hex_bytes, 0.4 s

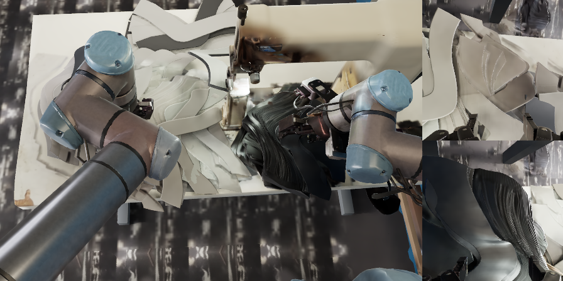R 202 910 371, -37 92 10, -93 -37 1, 77. L -205 861 389, -13 99 5, -99 -13 -10, 60. Camera 1011, 0 93 37, 100 0 0

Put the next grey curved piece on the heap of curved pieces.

8008008008008008001E5BB653A9077F25AA7B14FB
